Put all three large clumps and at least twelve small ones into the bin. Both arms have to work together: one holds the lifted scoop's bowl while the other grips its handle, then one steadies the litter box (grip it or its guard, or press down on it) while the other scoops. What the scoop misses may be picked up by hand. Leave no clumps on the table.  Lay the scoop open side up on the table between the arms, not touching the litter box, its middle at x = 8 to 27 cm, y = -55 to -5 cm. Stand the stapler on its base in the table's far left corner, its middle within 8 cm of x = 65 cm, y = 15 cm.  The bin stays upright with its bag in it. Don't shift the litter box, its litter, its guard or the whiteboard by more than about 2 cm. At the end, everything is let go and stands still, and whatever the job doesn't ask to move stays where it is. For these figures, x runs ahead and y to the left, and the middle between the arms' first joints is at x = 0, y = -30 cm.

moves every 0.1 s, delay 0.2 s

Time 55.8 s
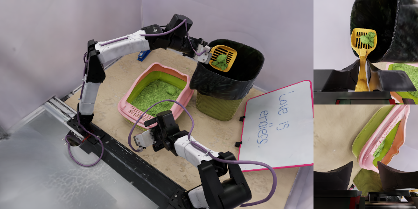C550 R504711393465570563467428562078 L551651448586546521465583457024

L498472502539515502490
L498473501521507498490
L496477501511503497490
L494481500485492492490
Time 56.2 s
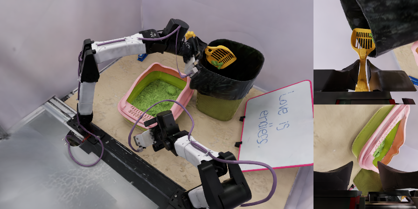C550 R504711393465570563467428562078 L551649448587544521453587515024

L493483500461482486490
L493484501440473481490
L495490501428469480490
L498508500420468482490
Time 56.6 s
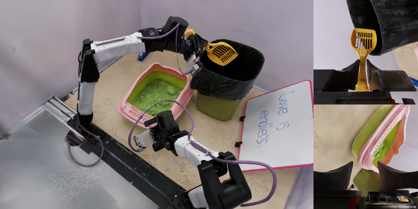C550 R504711393465570563467428562078 L551644449589540522459591503024

L501525500416469485490
L500532499413469487490
L499529499412469486490
R501498498 L497517498432477487490
